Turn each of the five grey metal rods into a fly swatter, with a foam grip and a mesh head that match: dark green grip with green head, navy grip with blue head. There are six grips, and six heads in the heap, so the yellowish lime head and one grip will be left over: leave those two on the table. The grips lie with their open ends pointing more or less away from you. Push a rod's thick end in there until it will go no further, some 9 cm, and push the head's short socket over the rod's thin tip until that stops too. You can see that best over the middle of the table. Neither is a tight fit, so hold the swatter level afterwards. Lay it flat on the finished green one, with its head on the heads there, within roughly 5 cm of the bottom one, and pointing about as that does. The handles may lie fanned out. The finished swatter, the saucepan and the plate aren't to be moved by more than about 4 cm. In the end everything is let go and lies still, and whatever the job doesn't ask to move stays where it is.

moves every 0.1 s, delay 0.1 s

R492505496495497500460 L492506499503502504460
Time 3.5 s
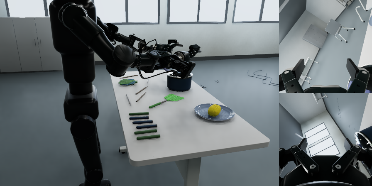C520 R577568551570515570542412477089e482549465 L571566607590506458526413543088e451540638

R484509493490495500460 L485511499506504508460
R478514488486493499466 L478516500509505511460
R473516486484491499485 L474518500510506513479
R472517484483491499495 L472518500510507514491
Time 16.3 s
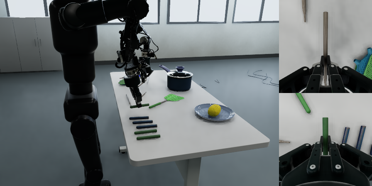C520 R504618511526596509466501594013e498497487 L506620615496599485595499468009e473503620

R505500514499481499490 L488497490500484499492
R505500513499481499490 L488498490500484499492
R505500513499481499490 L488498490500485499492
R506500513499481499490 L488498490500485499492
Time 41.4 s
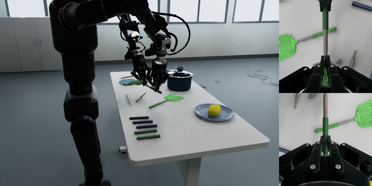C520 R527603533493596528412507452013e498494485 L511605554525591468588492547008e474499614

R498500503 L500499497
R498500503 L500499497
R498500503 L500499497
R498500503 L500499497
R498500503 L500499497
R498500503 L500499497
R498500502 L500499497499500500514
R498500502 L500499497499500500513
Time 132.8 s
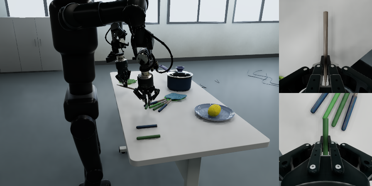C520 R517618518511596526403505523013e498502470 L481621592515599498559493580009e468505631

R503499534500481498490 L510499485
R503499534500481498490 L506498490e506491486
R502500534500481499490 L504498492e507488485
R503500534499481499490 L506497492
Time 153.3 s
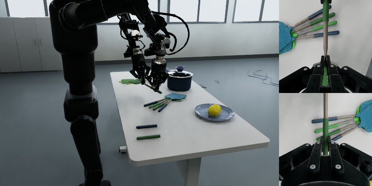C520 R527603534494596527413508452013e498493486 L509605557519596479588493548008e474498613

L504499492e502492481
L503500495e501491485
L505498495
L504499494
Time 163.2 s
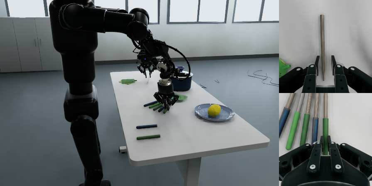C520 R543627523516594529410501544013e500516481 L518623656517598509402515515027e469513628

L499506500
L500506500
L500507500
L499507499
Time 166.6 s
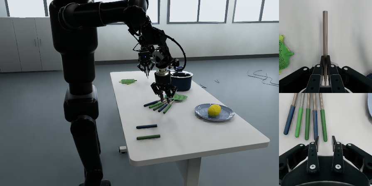C520 R538613513518595527417500556033e498502469 L516618653514598510401514498009e470506627

R493498478499508500500 L499498496499493500492
R492498479500508500500 L500498496499493500492
R489498473500510500500 L498497496500489500492
R487498465499512501500 L497497494499488500492
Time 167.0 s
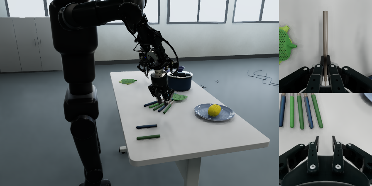C520 R534612501521595523425500567033e495499461 L514618650512599511402514484009e470504627

R492498479500508501500 L499498496499493500492
R493498479500508500500 L499498498500492500492
R490498472500511500500 L497498496500488500492
R487499465500513501500 L497498494499488500492
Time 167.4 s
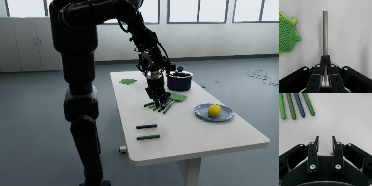C520 R529612488524595519437500578033e490497452 L512618648510599512406513468009e470503626

R492499478500508500500 L499498496499493500492
R492499478500508500500 L499498497500492500492
R488498472500511501500 L498498496500489500492
R486498465499513501500 L497498494499488500492
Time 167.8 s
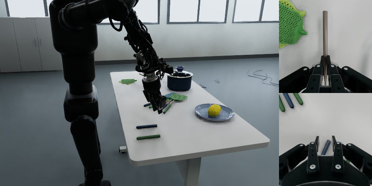C520 R524612476525596515449500586033e485496445 L511618646508599512412512455009e470502626

R493498479500508500500e486500483 L499498496499493500492
R493499479500508500500e485501484 L499498497500493500492
R488500471500511501500 L498498496500489500492
R485500465499513501500 L497498494499488500492
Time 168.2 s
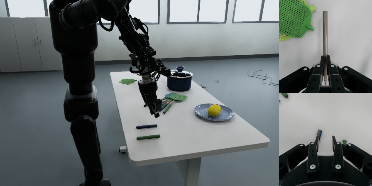C520 R520611465526596511461500592033e479495438 L509618643505599511419511443009e470501626

R491499478500509501500 L498498497500492500492
R492504481500507501500 L498498497500492500492
R492508479500508500500 L498498496499491500492
R490509477499508501500 L498498496499492500492
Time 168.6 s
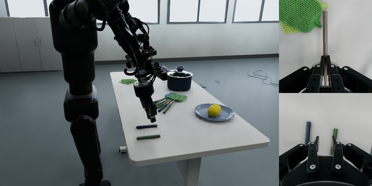C520 R516612457527596508471500596033e474495434 L508618641504599511426510433009e470500626

R492507482499507501500 L499498498500493500492
R495505488500505500500 L499498499500495500492
R497507493 L499498498500494500492
R498509496 L499498498500493500492
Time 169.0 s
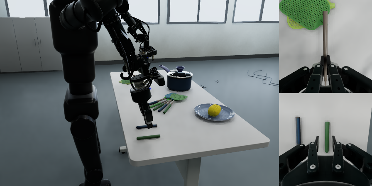C520 R513615451527596505479501598033e472496433 L507617639503599510433509426009e470500627

R498510498 L499498498500494500492
R498509499 L499498499500495500492
R499508500 L499498498500495500492
R499508500 L499498498500495500492
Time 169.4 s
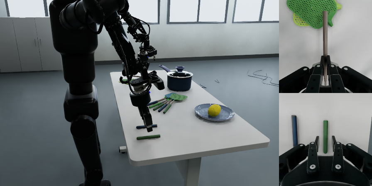C520 R513618450527596505479501598033e474498433 L506617638501600510440508420009e470500627

R500508500 L499498499500495500492
R500505501
hold
hold
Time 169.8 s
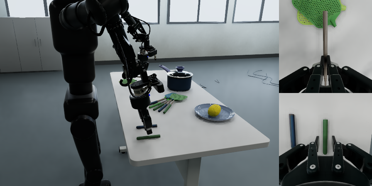C520 R513620449527596505479501598033e476500434 L506617637501600509444508418009e470499627

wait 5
R500509500 L498500497500494500492
R499518500 L497500494499489500492
R497518500500501501500 L495499491498485501492
R497514500 L495499490498482501492
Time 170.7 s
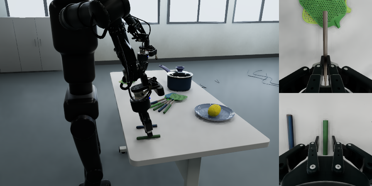C520 R513625450527596505480501598033e478502436 L504617635499600508457507410009e469499628

R499508500 L495499489498481500492
R499505500 L494499490498481501492
R500502500500500500467 L494499490498481501492
R499501501500500500467 L495499490499481500492
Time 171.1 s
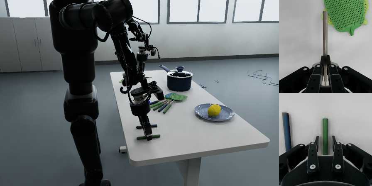C520 R513628450527596505480501598021e480505437 L502616630496600505484504401009e469498629

R500500501500500500480 L494499490499481501492
R499500500500500500488 L495499490498482501492
R499500500500499500488 L496499490498482500492
R500500501500499500488 L495499490499481500492
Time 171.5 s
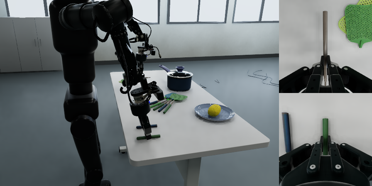C520 R513628450527596505480501598013e480505437 L500616625494600501513502401009e468497629

L495499490499481500492
R499500500 L495500490499481500492
R500487502 L495500491499481500492
R500475503 L494501490499481499492e497498504
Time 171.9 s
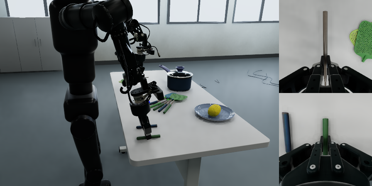C520 R512626450526596505479501598013e479503437 L497616620494600498541500409009e468496630

R504473514500492499490 L494501490499481499492
R504478526499486498490 L494501489499481499492
R503488534500484498490 L495501490499481499492
R502496535500482499490 L494502490499481500492
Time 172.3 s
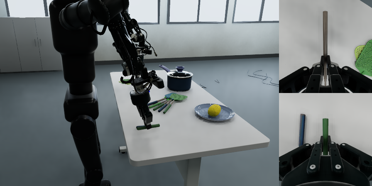C520 R514618459527596508464502593013e478499437 L496616615497600495565498424009e467495631

R502499536499482499490 L494502490500481500492e502497495
R502499537499482499490 L492503489500481500492e503496494
R501499536500482499490 L494502489500482499492
R501499535500482499490e513504514 L494502490499482499492
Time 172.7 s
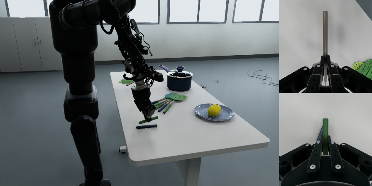C520 R515618474525596514441504581013e484499443 L494617611499600494584497446009e467495631

R501500536499482499490 L494502489499481499492
R500500536499482499490 L493503490499481499492
R500500535499481499490 L492503489499481500492
R502499536500482499490 L492503490500481500492
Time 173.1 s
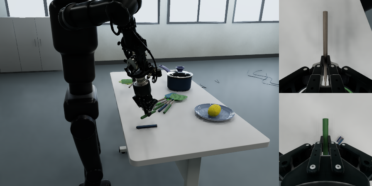C520 R516618488523596519424505565013e489500449 L492617607502600493595495469009e466496632

R503499535500482499490 L493503489499481499492
R503499535499482499490 L492503489499481499492
R503499535499482498490 L492503490499481500492
R503499536499482498490 L492503489499481500492e502505499
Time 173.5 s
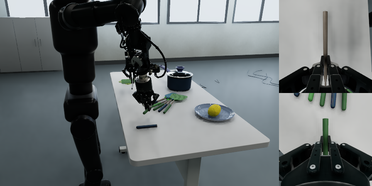C520 R517618505518595524409507541013e495501460 L490618602506600493600494501009e466498634

R502500535499482499490 L493503490500481500492e503503496
R502499535499482499490e508504524 L493502490500482500492
R503499534499482498490e506504524 L493502489499482499492
R502500535500482498490 L491503490499481500492e503506496
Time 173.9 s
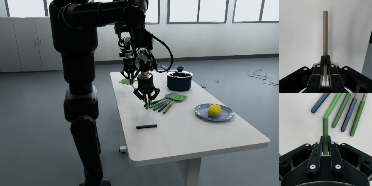C520 R517617518513595527402508519013e498502469 L489618598509599494596493526009e466500634

R502500535499482499490 L491504490499481500492e506503491
R503499536499483499490 L494502490500482499492
R503498536500483498490 L493502489500482500492
R503499534500483498490 L492503488500483500492e507503488
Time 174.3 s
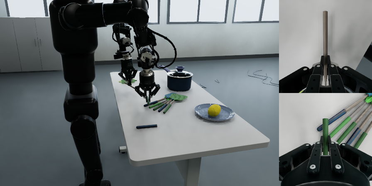C520 R517618536506596529401509490013e500504482 L486619594511599496582493557009e467502632

R503499521500489498490 L494503492500490500492e508496485
R501499518500492498490 L497501495500493499492
R500500519499492499490 L498501496500491499492
R499500520499492499490 L496502495500491500492e506497487
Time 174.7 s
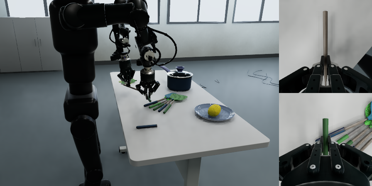C520 R517618545503596529404510476013e499505489 L485620592513599497572492569009e469502628

R500499517500493499490 L496502495500493500492e507494484
R501499510500496499490e500506501 L499500497
R500500507e501507497 L498500498501498500492
R497502505 L498501499500496500492
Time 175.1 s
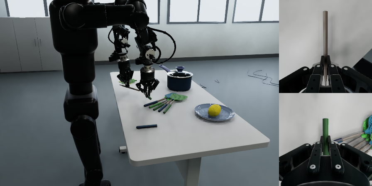C520 R517617550502596529406512469013e499507493 L484620590513599498567493574009e471501625

R498501506 L499501498500497500492e504496490
R498501507 L497501499500497501492e504495489
R498501507500499500490 L499500498500498500492
R498501506 L499501498500497500492
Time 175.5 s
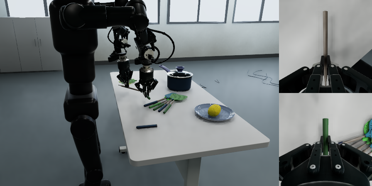C520 R515618553502596529406511469013e499509494 L483620590513599498563493578009e472500623

R498501505e501507496
R499500502e501507494
Le502499495
R502500498 Le502499495
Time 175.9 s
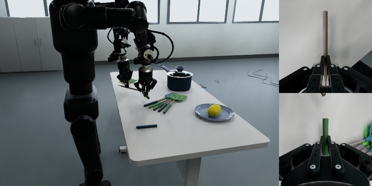C520 R514618555502596529406511468013e499510494 L483620589513599498561494579009e472500622

R502500498
R502500498
R502500499
hold
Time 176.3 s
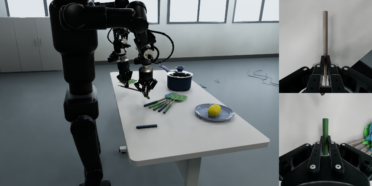C520 R515618554502596529406511468013e499511494 L483620589513599499561493579009e472500621

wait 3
R492499508 L506497495
R485498517 L511494490500500499492
R486499515 L510494486
R495499506 L505496485
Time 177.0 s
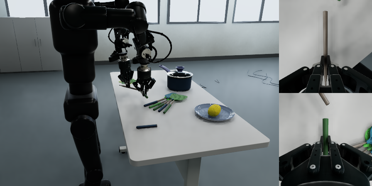C520 R511618558502596529406511469013e499511495 L486619586514599499561493579009e473500619

L502499487
Re501506494 L501500489
Re501507493 L499500492
R497501500 L499500492
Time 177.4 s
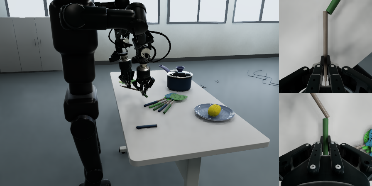C520 R512618558502596529406512468013e499512495 L487618582514599499561493579009e474500616

L498499493
L498497493
L497501493
L496505492
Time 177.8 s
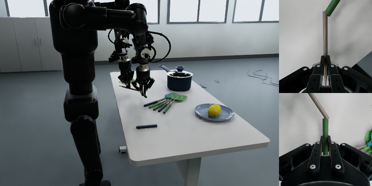C520 R511618558502596528406511469013e499513494 L486618580514599500560492579009e474500614

Re501508494 L495502492
R500499502e501508493 L495496493
R500499503 L496498494499503500492
R502500501500498500490 L501502496499506500492
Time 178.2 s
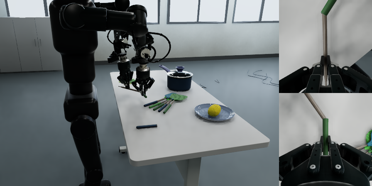C520 R511618558502596529406511469013e499514493 L485618579514599500561491579009e474501614

R502500501500495500490 L504502499498510501492
R503499503500494499490 L508500502498513501492
R504497506501493499490 L512498504499515500492
R504497506501493499490 L513498503499515500492
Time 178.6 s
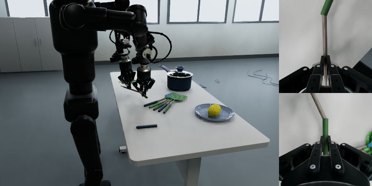C520 R512619558500596528408510463013e499514494 L487619581513599497573492568009e474500615

R502498505501496499490 L509499500499508500492e499500506
R500498505501496500490e500505498 L508499499499506500492e499501506
R500498505501495500490e500505498 L508499499498508500492
R499499505501497501490 L508499499499507500492
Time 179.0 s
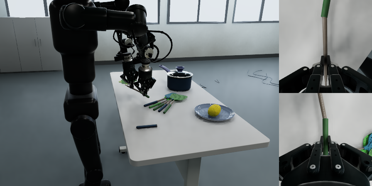C520 R513618558499596528411511456013e499514495 L491619582512599496582492557009e474499616

R500499505501497500490 L508499499499506500492
R499499504 L508500498499506499492
R500499502500498500490 L507499498499505499492
R501500500500498500490 L507499499500504500492
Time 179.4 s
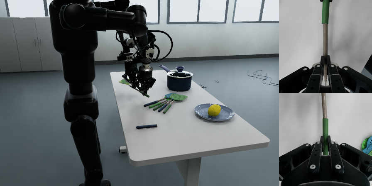C520 R512618560496596529412511453013e499514495 L494619582512599493587493549009e474499616

R503501499 L506500500
R502501498 L503500501
R500501498
R500501498
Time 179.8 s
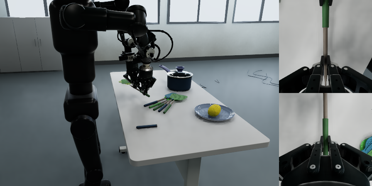C520 R513618560497596529413512453013e499514495 L496618582512599493588493547009e474498616

R500501498
hold
hold
L504500492
L509500483
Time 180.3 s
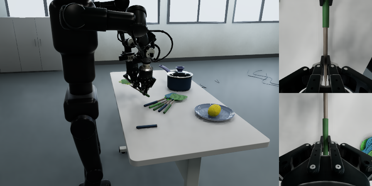C520 R513618560497596529413511452013e499515495 L496619581512599493588493547009e474499615

L512500478
L512500478
L508500484
L505500488
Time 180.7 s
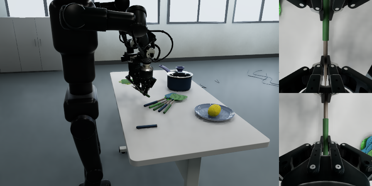C520 R513618560497596529413511453013e499515495 L500618574512599494588492547009e475500610

L502501494499500500516
L501501496499501500516
L499501498499500500512
L498501498
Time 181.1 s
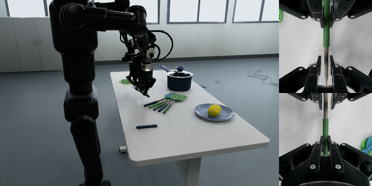C520 R513618560496596529413511452013e499515495 L501618573513599493588492546023e475501608

L498501499
L498501499
hold
R502500497 L497490505
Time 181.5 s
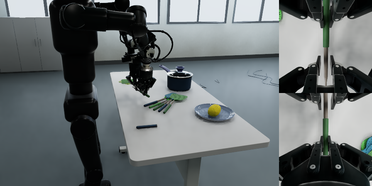C520 R513618560496596529413511452013e499515495 L501619572512599493588492547023e475500609

R504500494 L494480510
R507500489 L498482522500494499505
R508500486 L500490532499488498505
R509499485 L500497537499484498500
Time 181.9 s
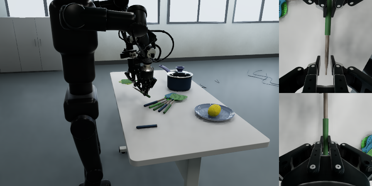C520 R514618557496596529413511452013e499514493 L499613580513599493584493554027e473495615

R509499485 L500499538498483498500e491493522
R508499488 L499500527499489499500e494494513
R508497488 L500499527500489499500
R509496485e501489495 L501500532498485498500
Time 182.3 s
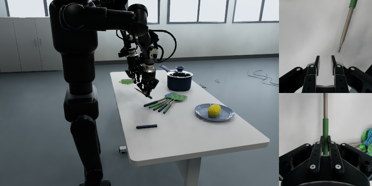C520 R516617553496596529413511452013e500513490 L499613592517598494572492569028e470493624

R509497487e501490498 L500501528499488499500
R511494488 L499501527499488500500
R510492487 L499500532498486499500
R509494488 L499501527499488499500
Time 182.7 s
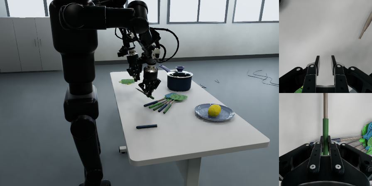C520 R519615548496596529413511452013e500509488 L500613605520598495557493582028e466493631

R508493488499500500490 L498501526499488499500
R508491486 L499501532498486498500
R509492489 L498501528499488499500
R508491489e499487500 L499501527499488499500
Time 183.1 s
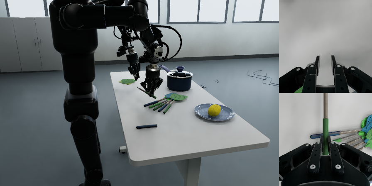C520 R521613543495596529413510452013e500506485 L499613616522597497542494591028e461493638

R508489488e499484500 L501500533498485499500
R510490490 L500500528499488499500
R507490491499500500490 L500501528499488499500e485505517
R506489489 L499501533498485499500e481507520
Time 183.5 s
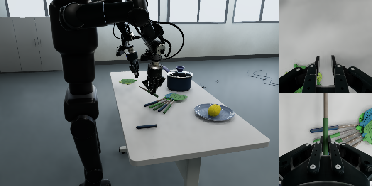C520 R523610540495596528413510452013e500502484 L500613626524597498527495596028e457493643

R507491491 L499501529499488499500
R507492492e498489502 L499501527499488499500
R505491491499500500490e498487503 L500500531498485498500
R507492494 L500500528499488498500
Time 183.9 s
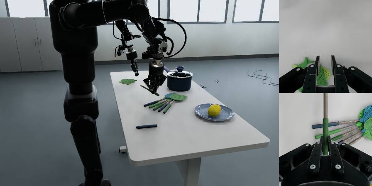C520 R525606536494596527413509452013e499499483 L499613640526597501506498600028e451495649

R504494495 L499505523500490499500
R504494494 L500509521499491499500e491513509
R504495495 L499509520499492499500e490514509
R504496496e498492506 L497508518499492500500
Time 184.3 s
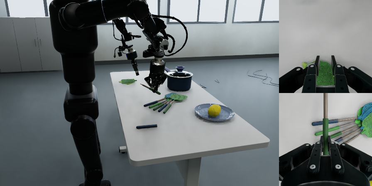C520 R525604535494596527413508452013e499497483 L500615647528596503495499600028e448498652

R503497497e498492509 L498505510500496500500
R504497498 L500506504
R503497499500500500490 L501508501
R502498498 L500508500500499500500e497511503
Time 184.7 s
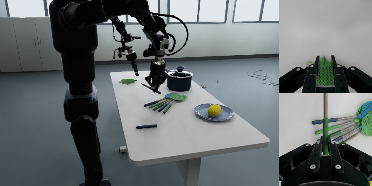C520 R526604534494596527413508452013e498495485 L499618651528596504489499599028e447500653

R503498498 L500508500e496512504
R503498497e498495507 L498508503
R503498497e498494508 L499508503
R503497498 L501507500
